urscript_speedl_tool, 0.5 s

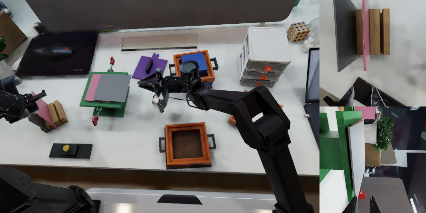R -130 610 436, -99 5 11, -5 -100 0, 15. L -491 564 316, -17 94 29, 86 0 50, 15. Camera 742, -9 87 48, 99 11 0

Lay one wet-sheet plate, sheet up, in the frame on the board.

speedl(in_tool([0.006, -0.034, 0.064, 0.00, -0.03, 0.01]), a=5) # right
rq_move(209) # right
speedl(in_tool([0.000, 0.000, 0.000, 0.00, 0.00, 0.00]), a=5) # left
rq_move(211) # left
